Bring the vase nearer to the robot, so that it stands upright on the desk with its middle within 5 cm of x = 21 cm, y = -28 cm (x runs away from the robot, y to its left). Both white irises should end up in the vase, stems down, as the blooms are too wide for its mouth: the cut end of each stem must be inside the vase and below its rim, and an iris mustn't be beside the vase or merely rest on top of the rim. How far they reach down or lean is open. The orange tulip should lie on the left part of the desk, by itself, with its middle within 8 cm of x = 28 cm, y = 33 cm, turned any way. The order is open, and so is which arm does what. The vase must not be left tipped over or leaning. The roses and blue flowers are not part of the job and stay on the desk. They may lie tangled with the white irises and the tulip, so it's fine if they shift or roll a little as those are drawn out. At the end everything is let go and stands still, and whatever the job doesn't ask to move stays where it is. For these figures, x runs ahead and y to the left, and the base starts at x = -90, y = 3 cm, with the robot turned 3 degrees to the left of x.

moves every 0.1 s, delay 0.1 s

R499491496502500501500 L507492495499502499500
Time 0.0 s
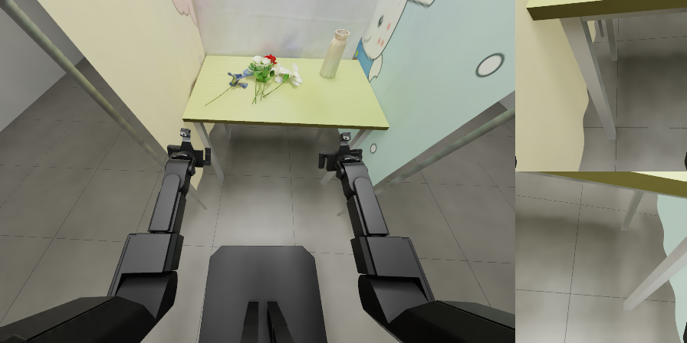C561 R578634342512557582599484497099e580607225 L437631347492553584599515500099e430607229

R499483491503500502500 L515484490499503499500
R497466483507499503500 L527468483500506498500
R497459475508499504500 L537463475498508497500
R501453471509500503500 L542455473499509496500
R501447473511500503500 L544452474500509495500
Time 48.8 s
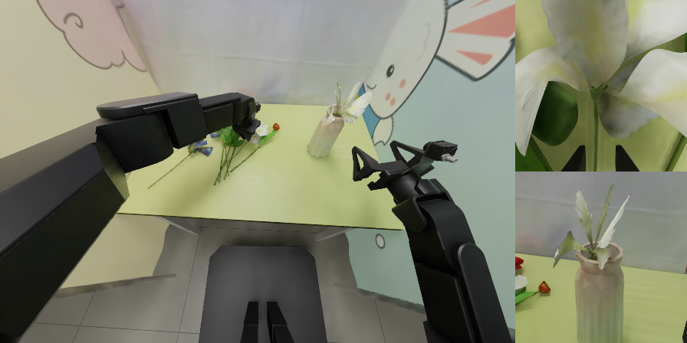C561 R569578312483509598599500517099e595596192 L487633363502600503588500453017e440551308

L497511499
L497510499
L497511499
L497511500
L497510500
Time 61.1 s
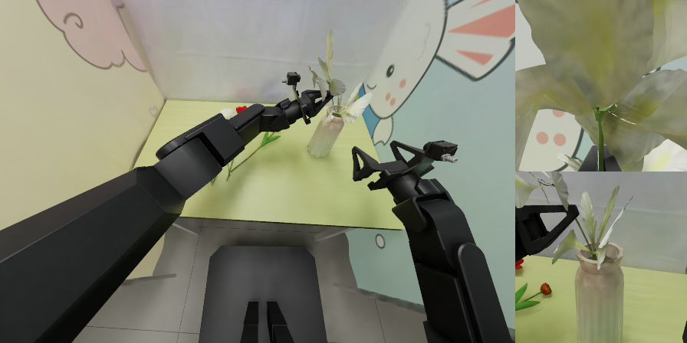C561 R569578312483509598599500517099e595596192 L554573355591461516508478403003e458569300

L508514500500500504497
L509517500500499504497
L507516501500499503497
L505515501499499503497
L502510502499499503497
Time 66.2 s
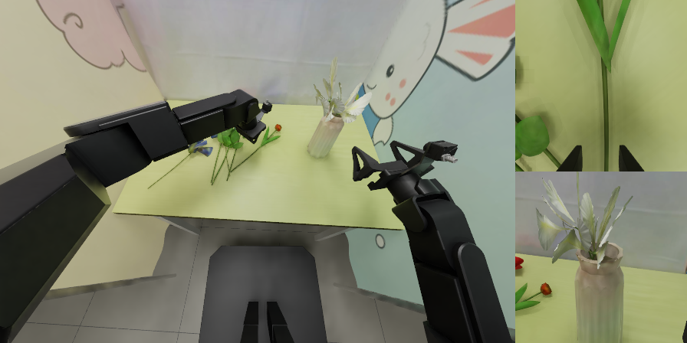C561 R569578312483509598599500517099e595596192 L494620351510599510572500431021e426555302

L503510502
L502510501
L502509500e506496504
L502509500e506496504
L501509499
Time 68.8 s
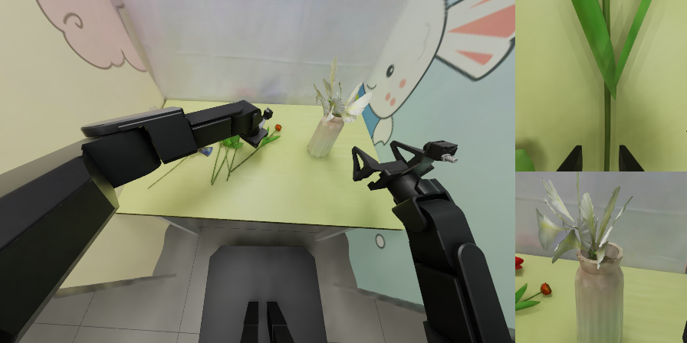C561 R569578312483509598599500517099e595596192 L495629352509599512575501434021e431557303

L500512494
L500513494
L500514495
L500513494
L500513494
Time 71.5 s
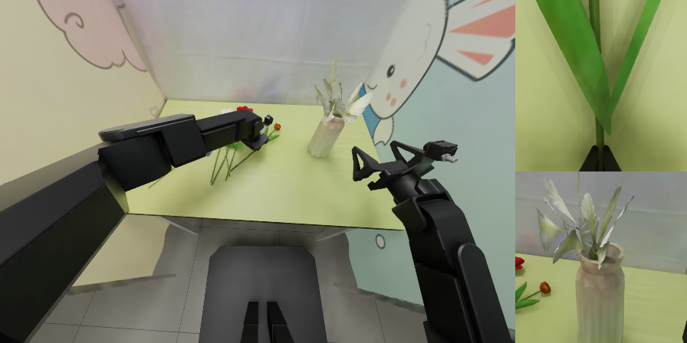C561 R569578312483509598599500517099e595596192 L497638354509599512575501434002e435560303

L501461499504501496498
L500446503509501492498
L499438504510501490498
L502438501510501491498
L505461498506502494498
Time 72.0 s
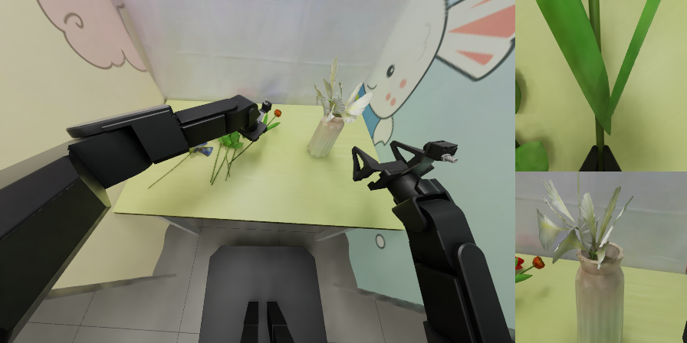C561 R569578312483509598599500517099e595596192 L496617354518596522576501435002e425556302

L504482497503503497498e493501497
L500496498e497504497
L501497499
L500501496
L500501496
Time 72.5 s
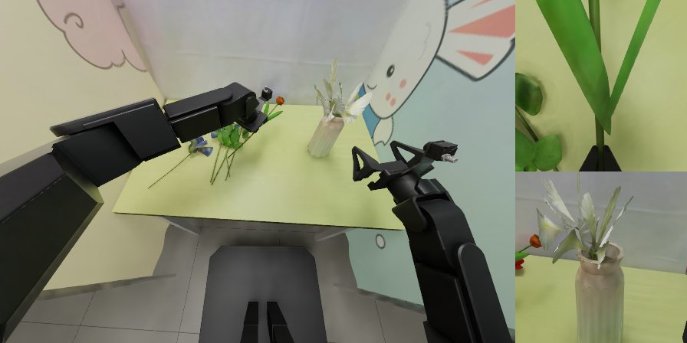C561 R569578312483509598599500517099e595596192 L497611355520594526575502434002e422554301

L500501496
L499500498
hold
L498499501
hold
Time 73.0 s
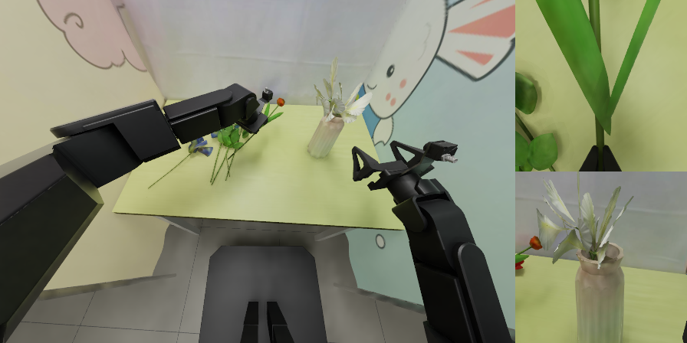C561 R569578312483509598599500517099e595596192 L497612354520595525575502434002e421554301

hold
hold
L490500503
L479499506
L466499510500497501498
L462498513500496501498
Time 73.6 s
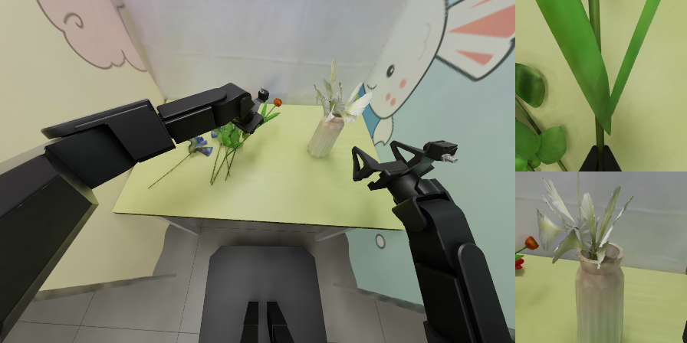C561 R569578312483509598599500517099e595596192 L490612355520595524575501434002e418553299

L465498513500497500498
L463498514499494501498
L460499515498491501498
L460498516499491501498
L474497512500494501498
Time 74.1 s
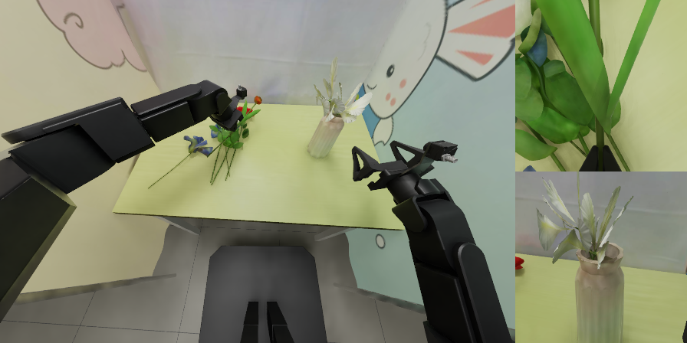C561 R569578312483509598599500517099e595596192 L475613358519596523579499439002e410551296

L474497512500492501498
L471496513499490501498
L461496516498487501498
L455497518498486502498
L457496517498486502498
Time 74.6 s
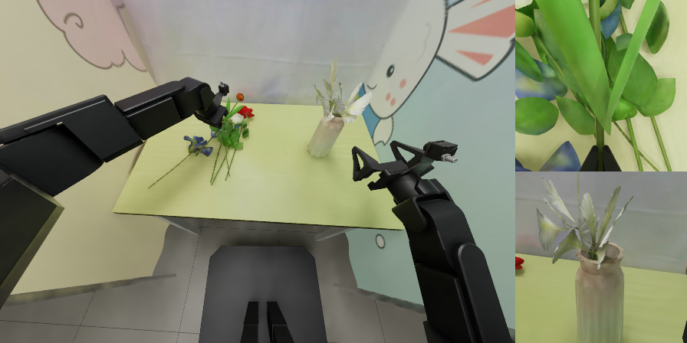C561 R569578312483509598599500517099e595596192 L461613362514597522587498451002e405550293

L460495516498487501498
L474496512500492501498
L472496513500491502498
L469496513498490501498
L460495516498487501498
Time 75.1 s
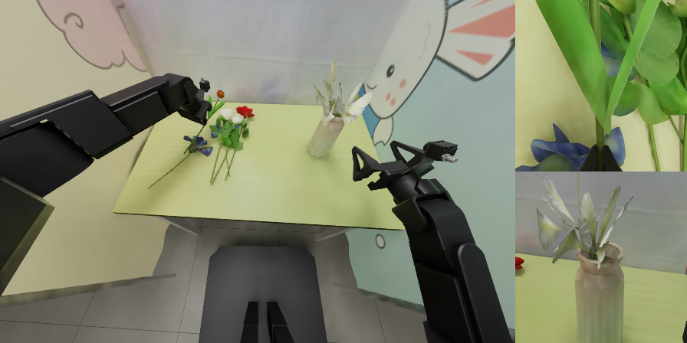C561 R569578312483509598599500517099e595596192 L447613366509598520594498466002e402548292

L470495513500491502498
L470498511499491501498
L469500512498490501498
L460501515498487502498
L462505516498488501498
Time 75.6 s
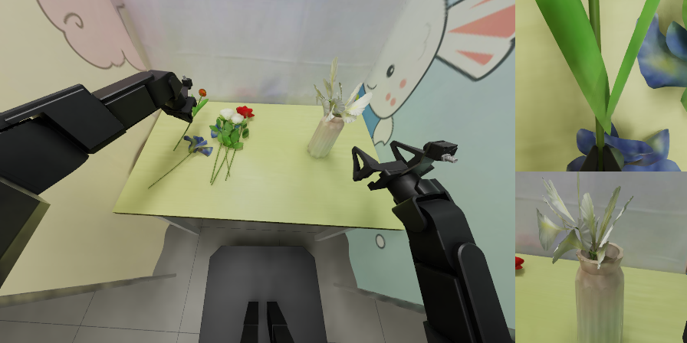C561 R569578312483509598599500517099e595596192 L431614370504598517598499482002e401546292

L465511514498489501498
L471512513499490501498
L476517511499493501498
L477522511499494500498
L481520508499494500498
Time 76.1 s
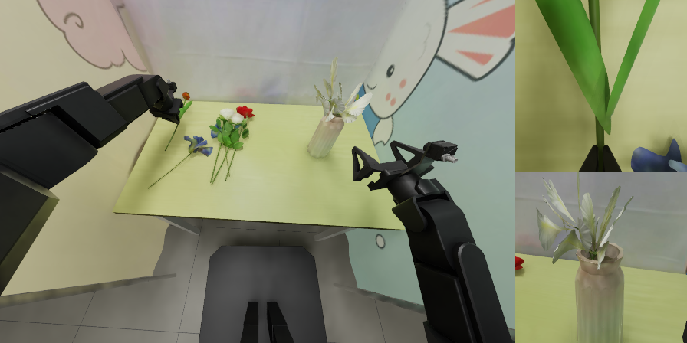C561 R569578312483509598599500517099e595596192 L415623375501599515600500495002e407546296

L481523506499494501498
L480526507499495501498
L483518505498494502498
L487510503498494502498
L485500503500496502498e516497510
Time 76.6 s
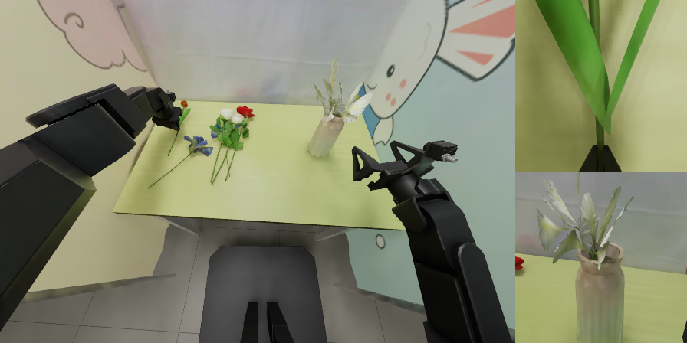C561 R569579312483510598599500517099e595596192 L411633378501599513600498501002e419548302

R499498500 L488502503e508502505
Re504510505 L501507501500495497498
L504509503
R499497501503498499500 L501504506e504507504
R499497502503499499500 L498509501e508507505
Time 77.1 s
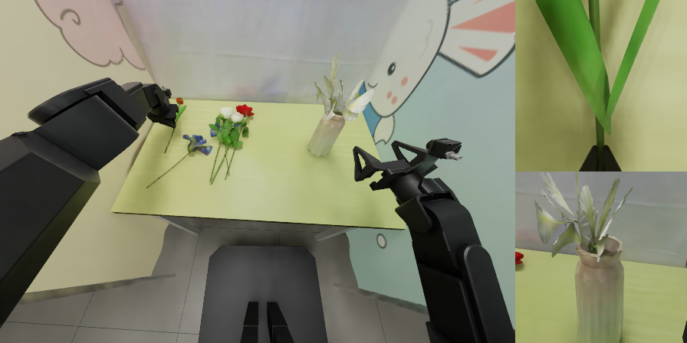C560 R572575313482511598598501518099e599594195 L411629380500599514600499500002e423545305

R501499502e502516508 L496511500499497501498
R500495502e500516508 L501507504
R500493502504500500500 L504508506e504509503
R501497501 L500509502e508506505
R501497502 L499507502
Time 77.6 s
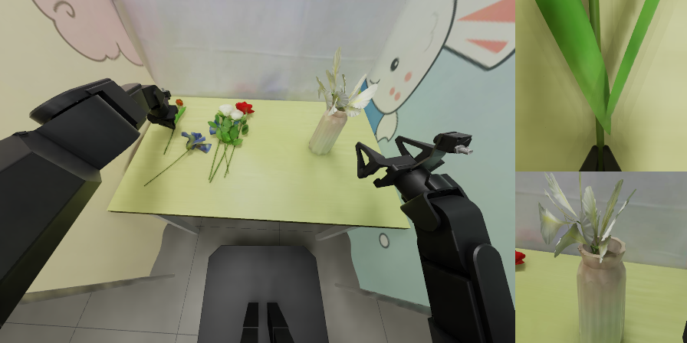C560 R574574312482511598598500518099e602597195 L412632379500599513600499502002e426547305

R501496502 L501506503
R501494502 L502503502
R500492501504500500500 L502503502
R501496501 L502503501499501501522
R501497501 L502501501499501501522
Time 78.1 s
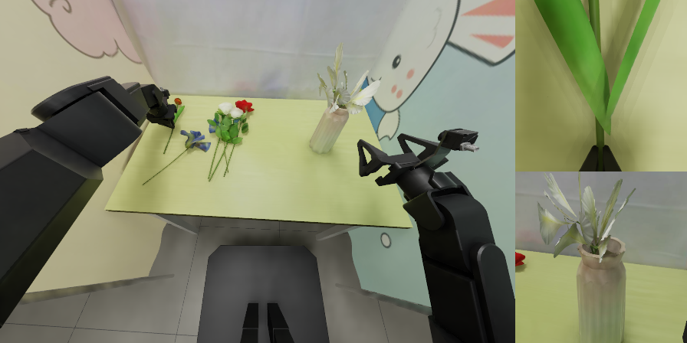C560 R569572311482510598598500518099e597597194 L406631377500599514600499503007e422546304

R501495501 L502502501500500501516
R501495501 L498502500
R501494501 L498500501
R501494501
R501494502
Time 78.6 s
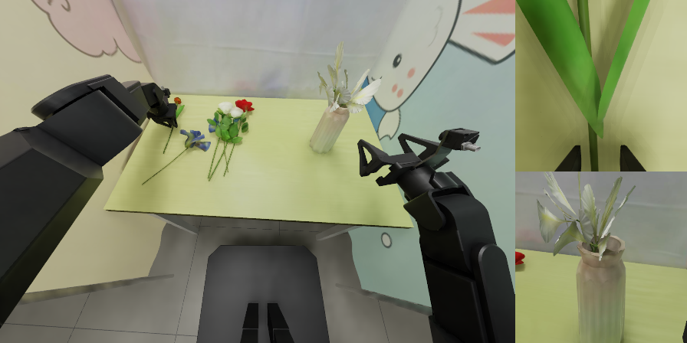C560 R569572311482510598598500518099e597597194 L407630378500599514600500502023e419546302

R501494501 L499492499
R500495501 L499483499
R500498501 L505468500502504499500e456497477
L509460498502503498500e462491479
L511454498502507501500
L512452497503505499500
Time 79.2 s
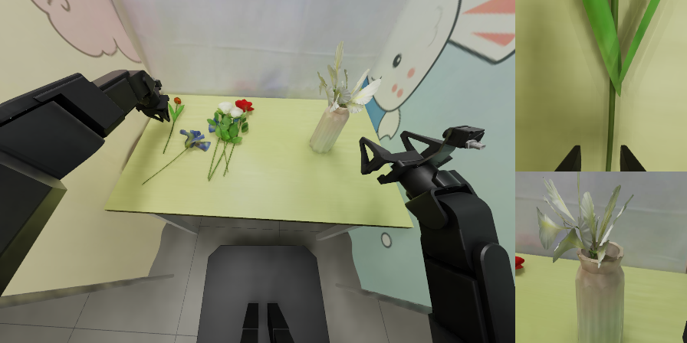C560 R569570311482509598598500518099e597597195 L404618375498599511600501507023e406545296

L510468500503504499500
L507482505503503499500
L505495504
L505499502
L505498502
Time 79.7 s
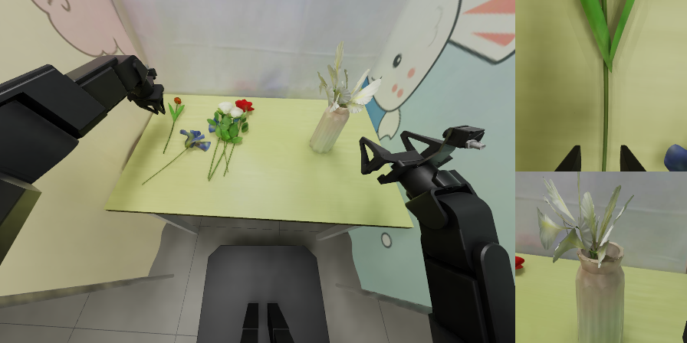C560 R569570311482508598598500518099e597597195 L406609374498599513600502504023e400542292

L505498502
L504498502
L504499502
L503499502
hold
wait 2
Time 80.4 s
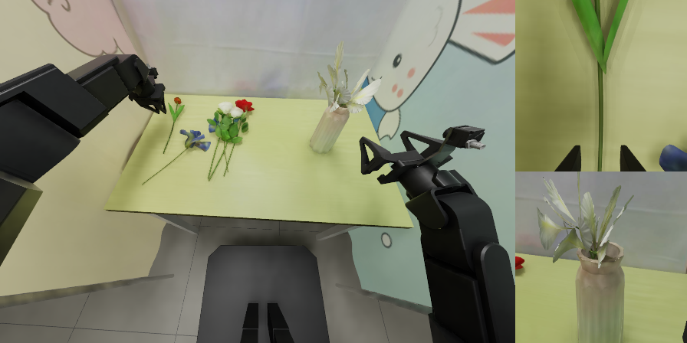C560 R569570311482508598598500518099e597597195 L407608375498599513600501503023e400542292

hold
hold
hold
hold
hold
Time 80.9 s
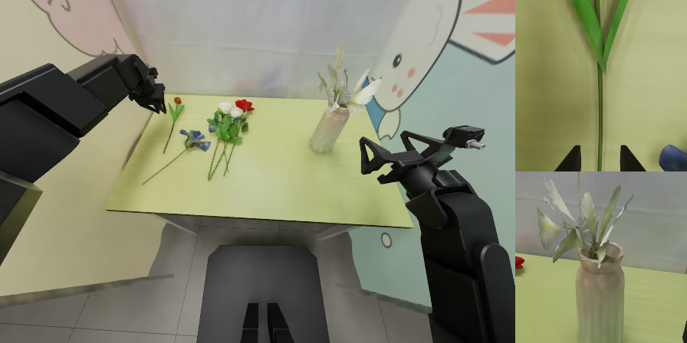C560 R569570311482508598598500518099e597597195 L407608375499599513600501503023e400542292

hold
hold
hold
hold
hold
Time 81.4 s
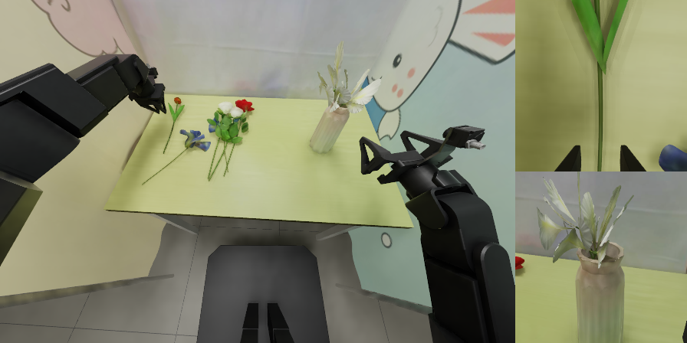C560 R569570311482508598598500518099e597597195 L407608375499599513600501503023e400542292

hold
hold
hold
hold
hold
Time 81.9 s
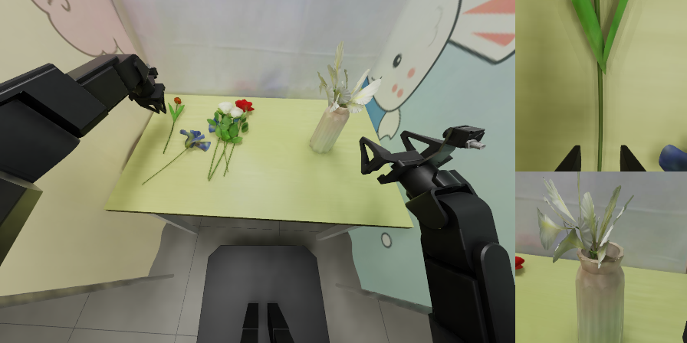C560 R569570311482508598598500518099e597597195 L407608375499599513600501503023e400542292

done
